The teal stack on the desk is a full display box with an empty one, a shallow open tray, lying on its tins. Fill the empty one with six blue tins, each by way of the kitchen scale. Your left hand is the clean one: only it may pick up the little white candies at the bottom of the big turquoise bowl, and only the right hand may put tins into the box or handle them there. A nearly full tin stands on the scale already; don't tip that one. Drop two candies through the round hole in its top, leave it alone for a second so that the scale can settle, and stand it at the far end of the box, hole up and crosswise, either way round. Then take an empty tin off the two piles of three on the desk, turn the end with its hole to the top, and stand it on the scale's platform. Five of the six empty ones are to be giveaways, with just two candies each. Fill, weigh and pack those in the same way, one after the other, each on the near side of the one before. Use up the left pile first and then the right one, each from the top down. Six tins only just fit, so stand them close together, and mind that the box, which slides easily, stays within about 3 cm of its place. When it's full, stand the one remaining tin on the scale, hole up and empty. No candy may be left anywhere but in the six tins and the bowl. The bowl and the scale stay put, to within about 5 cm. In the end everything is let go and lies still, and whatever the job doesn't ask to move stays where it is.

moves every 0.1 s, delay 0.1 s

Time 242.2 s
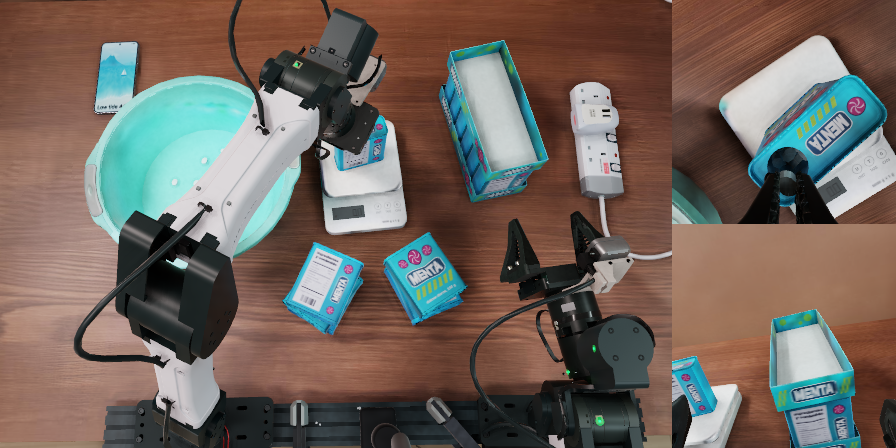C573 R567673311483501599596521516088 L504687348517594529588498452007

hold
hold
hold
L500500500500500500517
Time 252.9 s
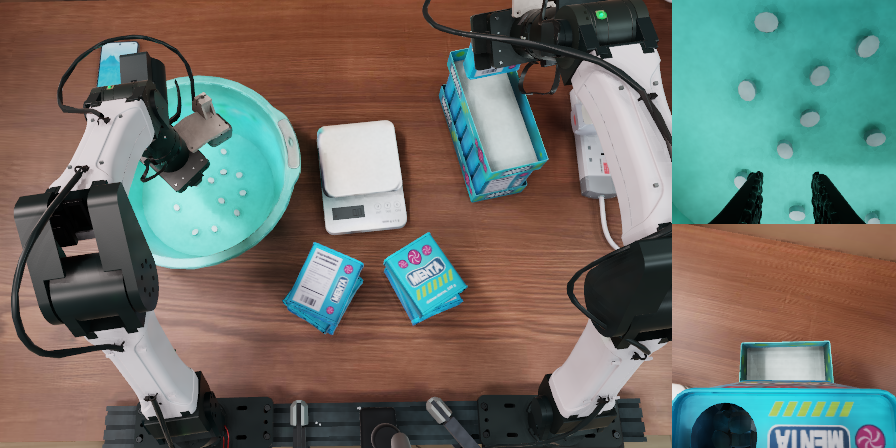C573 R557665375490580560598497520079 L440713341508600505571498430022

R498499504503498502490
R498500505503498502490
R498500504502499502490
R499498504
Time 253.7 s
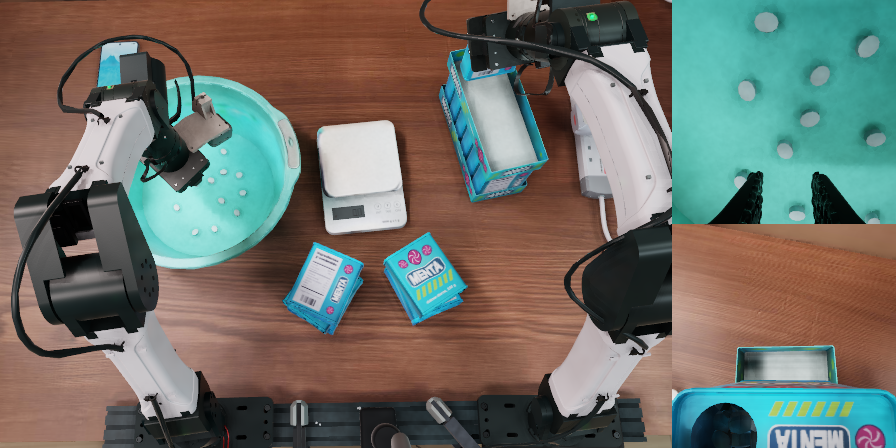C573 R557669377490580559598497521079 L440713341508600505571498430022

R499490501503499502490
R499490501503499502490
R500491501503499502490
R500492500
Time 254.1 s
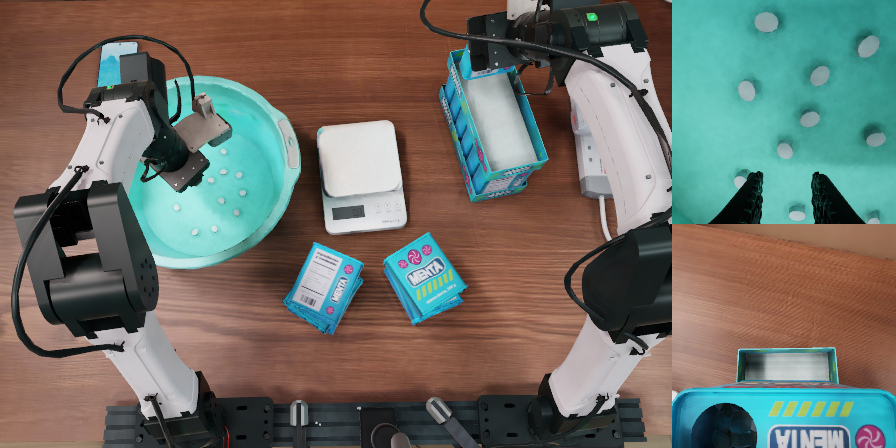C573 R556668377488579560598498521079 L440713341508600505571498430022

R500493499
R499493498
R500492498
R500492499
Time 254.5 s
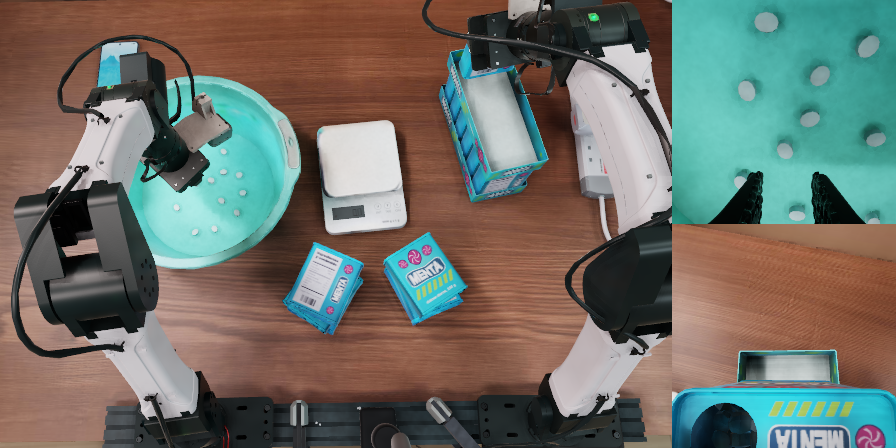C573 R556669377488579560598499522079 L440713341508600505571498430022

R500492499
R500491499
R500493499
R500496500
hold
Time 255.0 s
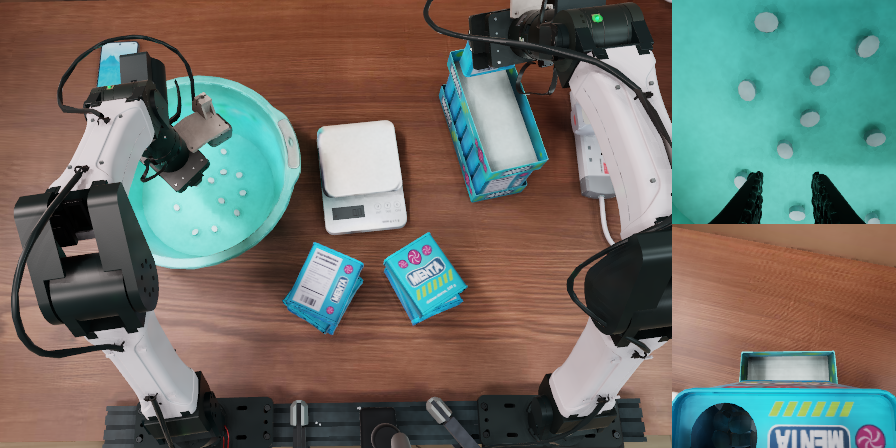C573 R556666377487578562598499522079 L440713341508600505571498430022

hold
hold
R500507506
R500513512
R500519514
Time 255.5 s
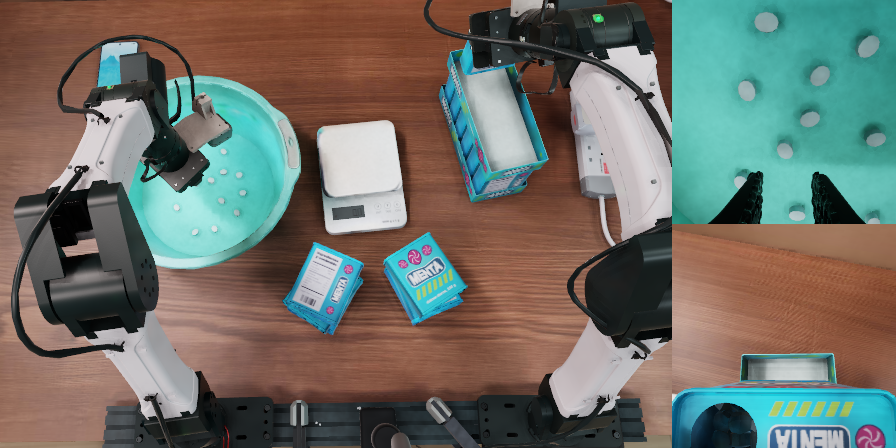C573 R556666378487577563598498522079 L440713341508600505571498430022

R499526514
R499532513496501499490
R499534511495501499490
R500531508494500499490
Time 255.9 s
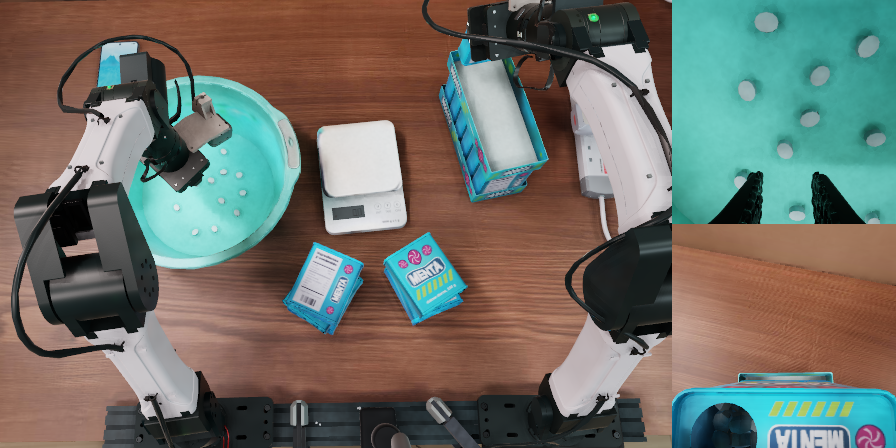C573 R556667381487575565598498522079 L440713341508600505571498430022

R500531506494501499490
R499530507494500499490
R499530507495500499490
R499530508495500499490
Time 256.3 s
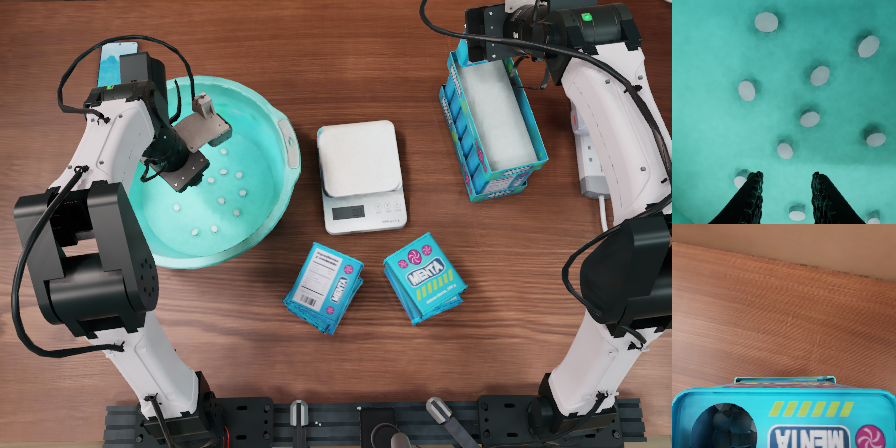C573 R556670383487575564598498522079 L440713341508600505571498430022

R499528506495500499490
R499527504494500499490
R500525504495500499490
R500523504495500499490
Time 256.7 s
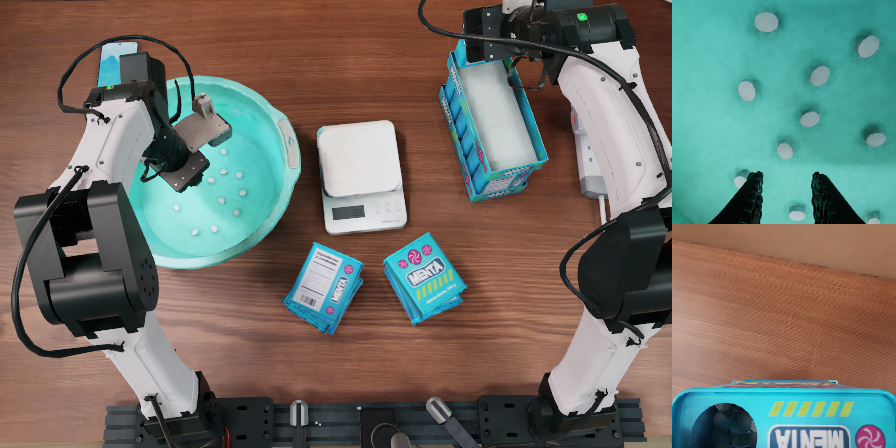C573 R556671383487576564598498522079 L440713341508600505571498430022

R499522503495500499490
R499522503495500499490
R500519502496501499490
R500519501496501499490
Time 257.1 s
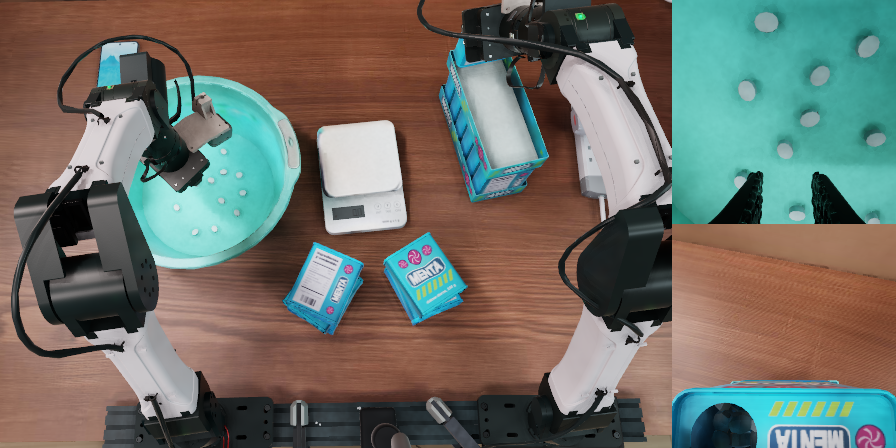C573 R555672385487575565597498522079 L440713341508600505571498430022

R500518499495501499490
R500518498495500499490
R501517497495500499490
R502516496495501499490
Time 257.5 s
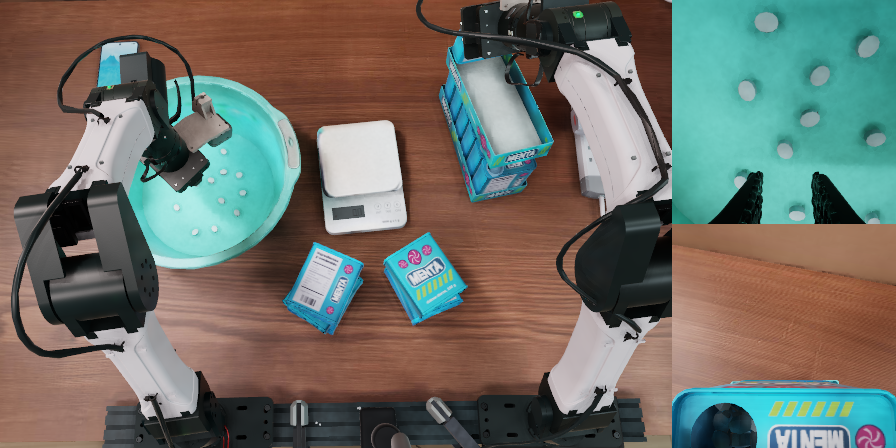C573 R555672385486575565598499522079 L440713341508600505571498430022

R501515496495500499490
R501515496496500499490
R501515496496500499490
R501514496496500499490
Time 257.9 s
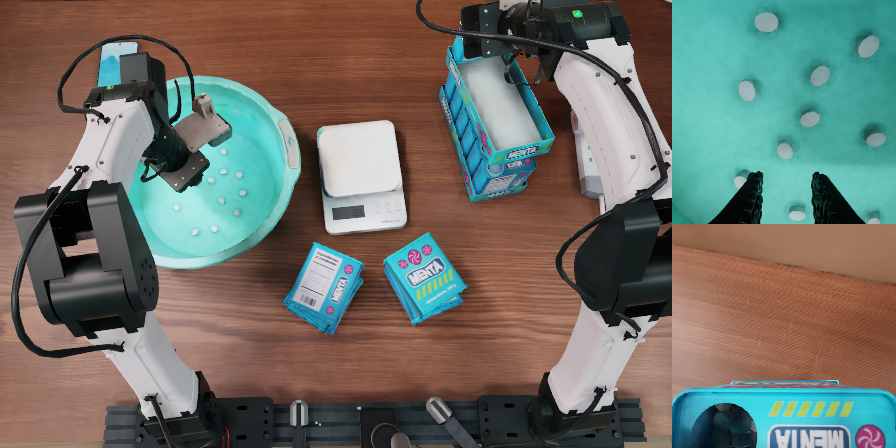C573 R555672386486575565598499522079 L440713341508600505571498430022

R501515495496500499490
R501514496496500499490
R501514496496500499490
R501514496496500499490
R501514496496500499490
R501514496496500499490
R501514496496500499490
R501514496496500499490
R501510495497500499490
R501507495
R502504494498500499490
R502501494
R502498494499500499490
R501495493500500499490
R501492493
R502490492501500500490
R503487492
R502485491502500500490
R502483491
R502480490
R502478488
R502475485
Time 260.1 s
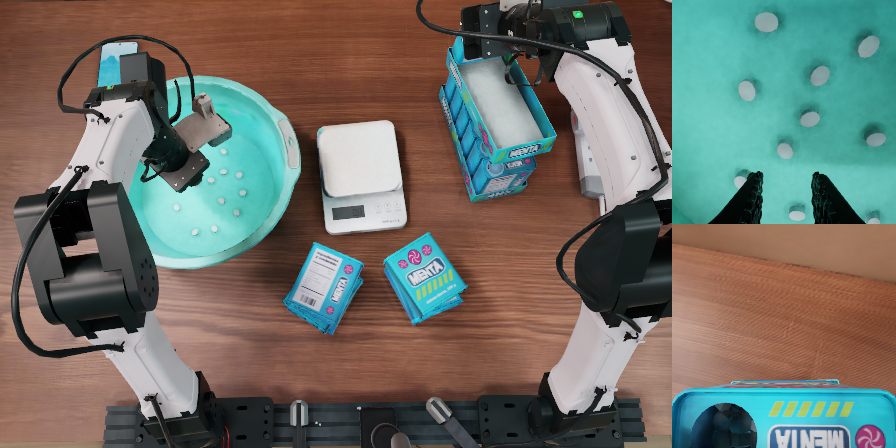C573 R555672385486575564598499522079 L440713341508600505571498430022

R503476483501500500490
R503477482
R502466491506500500490
R501455499510500501490
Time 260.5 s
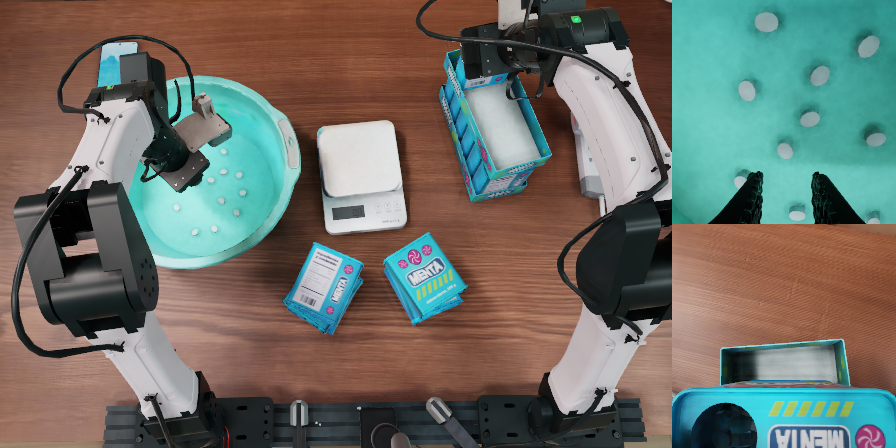C573 R556679378488583554598500522079 L440713341508600505571498430022

R500452501512500501490
R500451503513500501490
R500451503513500501490
R500451503513500501490
R500451503513500501490
R500452503512500501490
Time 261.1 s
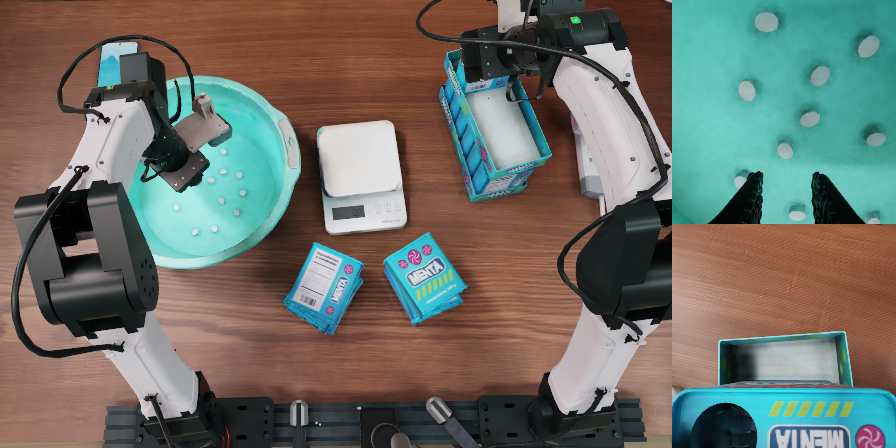C573 R556679378488583554598500522079 L440713341508600505571498430022

R500454503512500502490
R499461503510500502490
R499476502507500501490
R499491502503500501490
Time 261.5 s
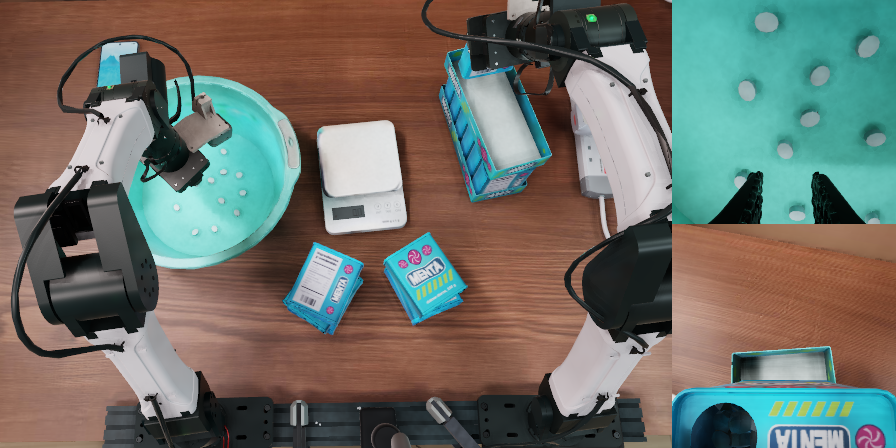C573 R556667378487577563598498522079 L440713341508600505571498430022

R499502501
R500505501
R499505501
R499505501
R499505501
R500505501
R500504501
R499505501
R500504501
R500504501
R499504502499498499490
R497505503498496499490
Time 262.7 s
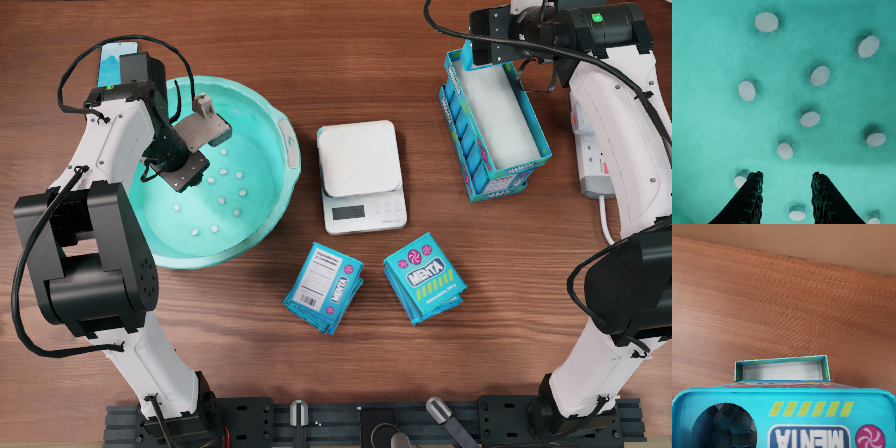C573 R556666379487576563598498522079 L440713341508600505571498430022

R497505504497494499490
R495505503497493499490
R496504502498494499490
R498504500499496500490
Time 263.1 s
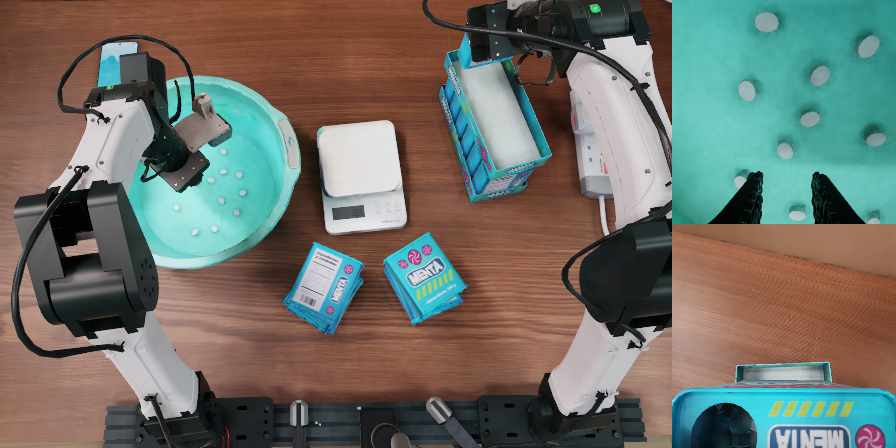C573 R555666380486578562597497526079 L440713341508600505571498430022

R499503499499497500490
R499504499
R500504499
R500504499
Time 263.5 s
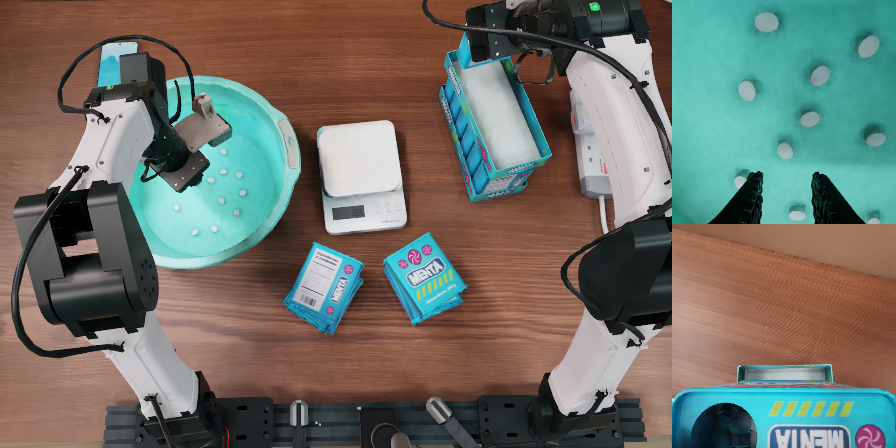C573 R555666380485577561596497527079 L440713341508600505571498430022

R500504499
R501504499
R501503499
R501503499
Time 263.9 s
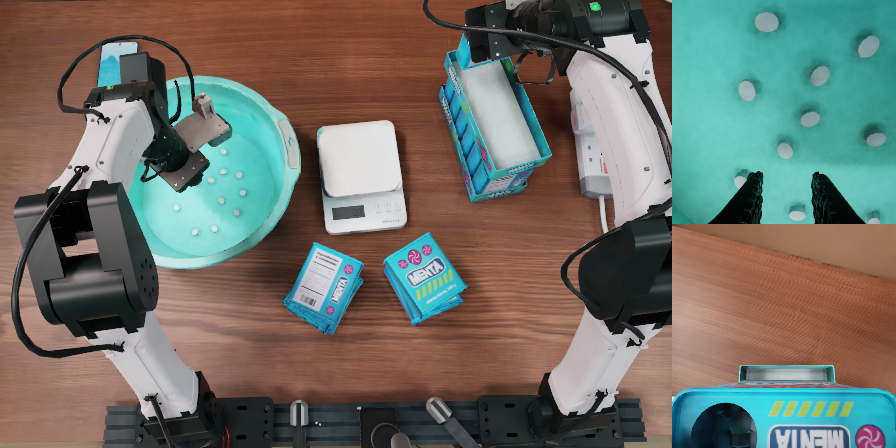C573 R555667380484578561596497528079 L440713341508600505571498430022

R500502499
R500502499
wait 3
R500506501
R500511502498500500490
R500516503497500499490
R500519504496500499490
R500518505497500499490
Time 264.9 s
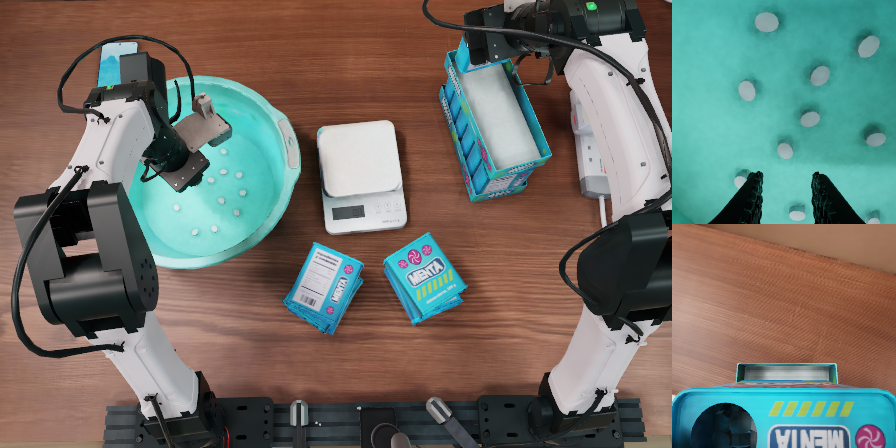C573 R555671381484580558596498529079 L440713341508600505571498430022

R500514505
R500508504
R499506505500500500490
R500509504
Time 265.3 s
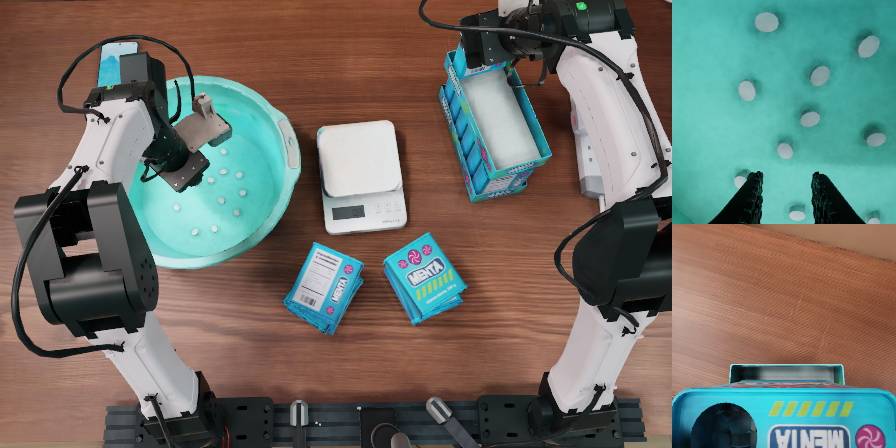C573 R555674382484581557596498529079 L440713341508600505571498430022

R499511505
R499507505
R499504506
R499504507
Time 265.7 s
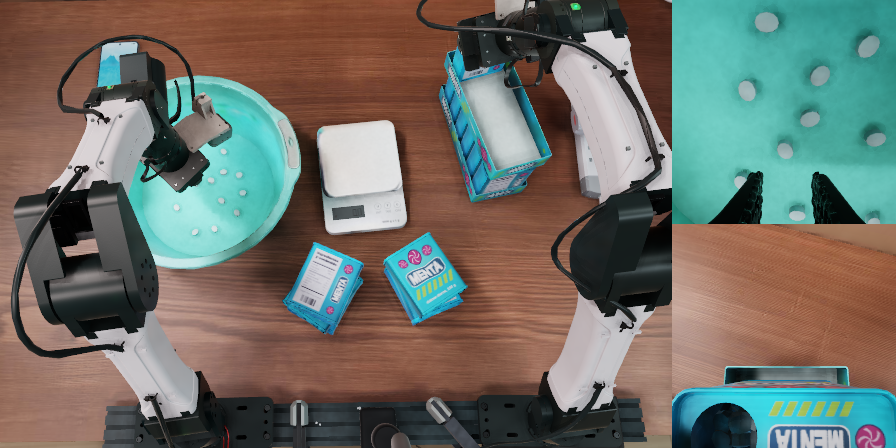C573 R555678383485582555596499529079 L440713341508600505571498430022

R499504508
R499501507
R499496506504500500490
R500496505503500500490
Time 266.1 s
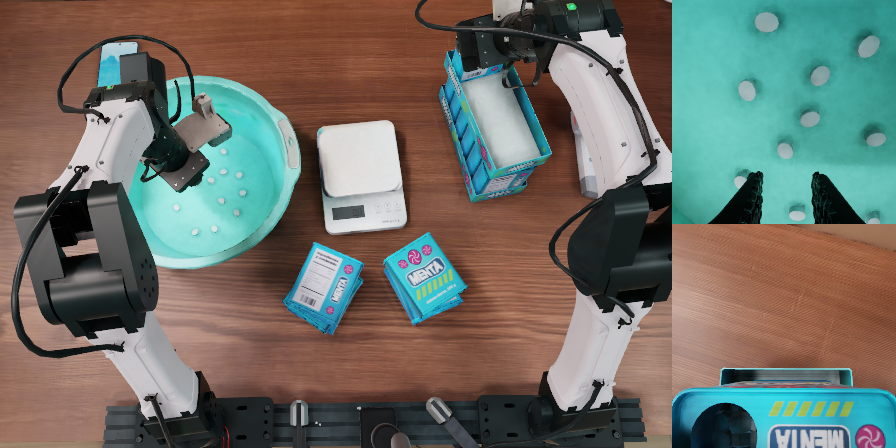C573 R554679384484582555596499529079 L440713341508600505571498430022

R500497503
hold
hold
R500498503502500500490
R500497504503500500490
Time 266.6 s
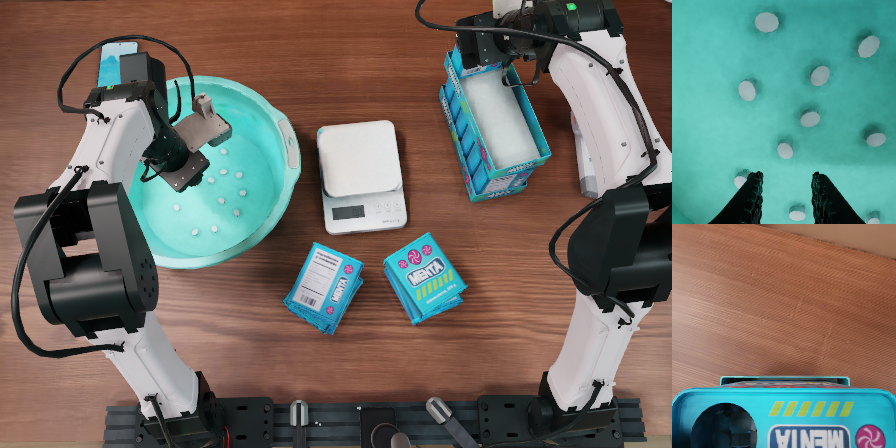C573 R554679385484581557596498529079 L440713341508600505571498430022

R500499504
R500503502
R500504500
R500505499
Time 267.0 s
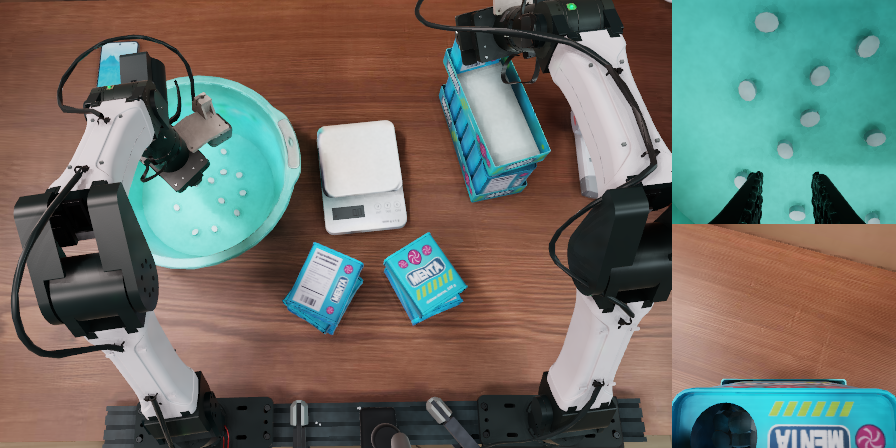C573 R554678386484579559596498529079 L440713341508600505571498430022

R500505499
R500505499
R500505498
R500505498
R501505498
R500502499
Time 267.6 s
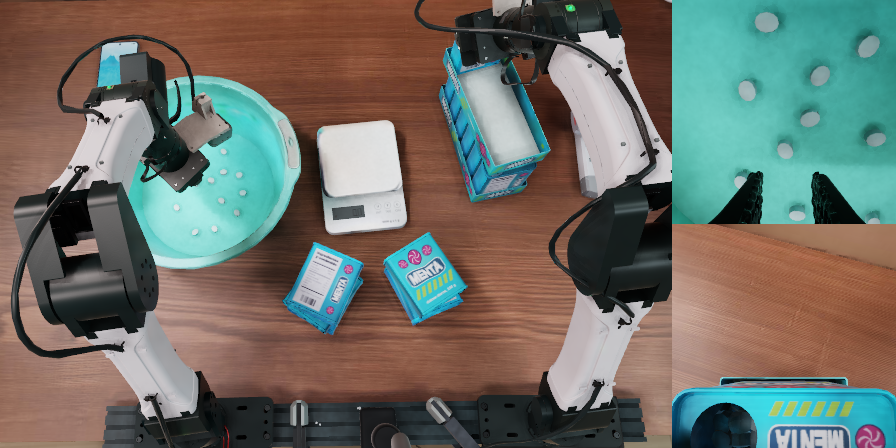C573 R554679386484580558596498529079 L440713341508600505571498430022

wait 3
R500500498499500500490
R501500496498500500490
R501500495
R501500493497500500490
R501500493497500499490
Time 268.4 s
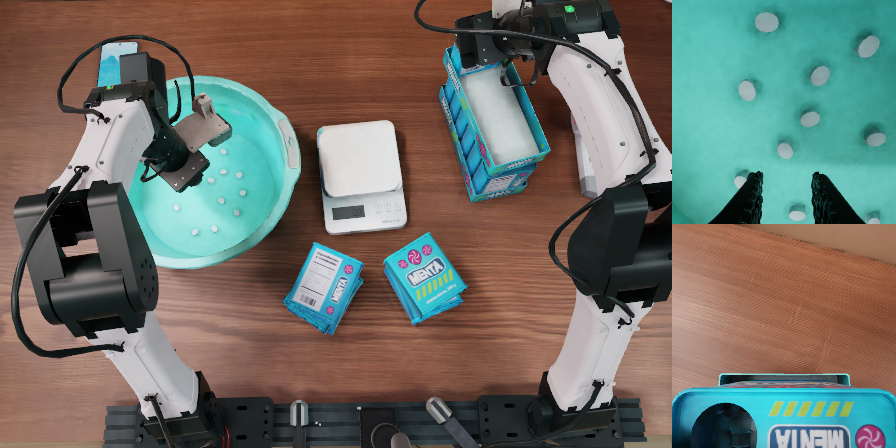C573 R554679385484580558596498529079 L440713341508600505571498430022

R501499492497500499490
R501499493497500500490
R501499493497500500490
R501498493
R501498493
R501498493
R501498495
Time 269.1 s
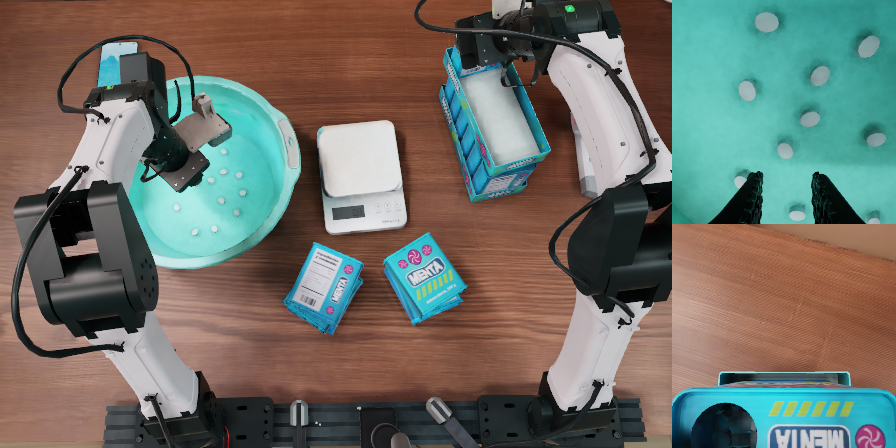C573 R554679385484581557596498529079 L440713341508600505571498430022

R501498497
R501498498
R500498499
R500498500
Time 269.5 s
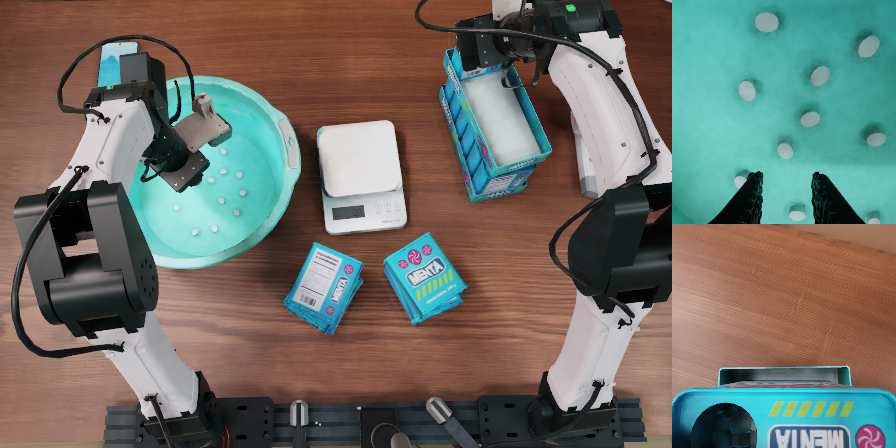C573 R554679384484582556596499529079 L440713341508600505571498430022

R500498500
R500498500
R500498500
R500498500
R500498500
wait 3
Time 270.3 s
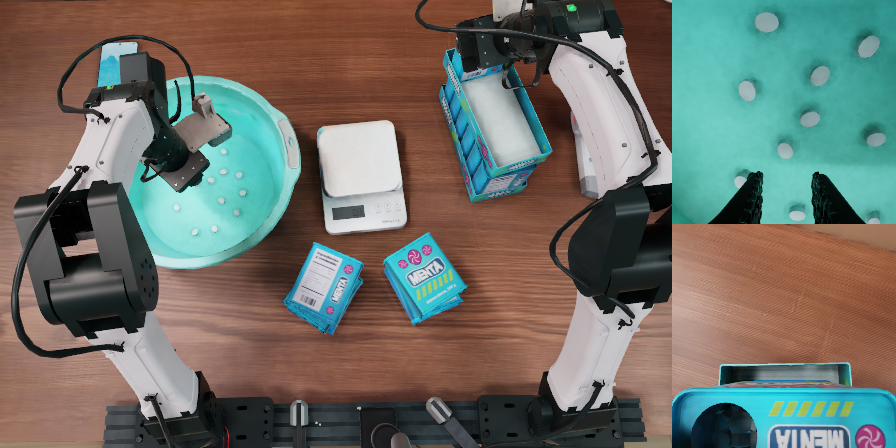C573 R554679383484582555596499529079 L440713341508600505571498430022

hold
R501501498499500500490
R501502496498500500490
R501498496
R501493497500500500490
R500486499503500500490
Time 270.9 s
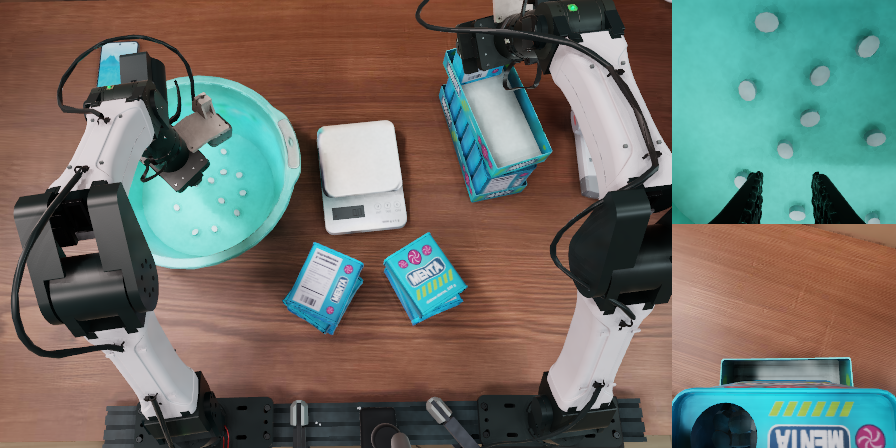C573 R555679382485583553596499529079 L440713341508600505571498430022

R500481500505501501490
R500482505506501501490
R499483509507501501490
R499489510506501501490
